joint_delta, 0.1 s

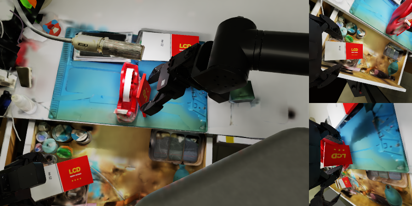R joints -68 -29 95 -91 107 -43 -5, 391 43 43, 2 54 -84, -90 37 22, 81. L joints 41 45 13 -116 -22 10 -66, 208 333 4, 4 -37 -93, -99 -11 0, 92. Camera 157 53 880, 24 -4 -97, -17 -99 0

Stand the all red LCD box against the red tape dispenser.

R505508503512506507497489
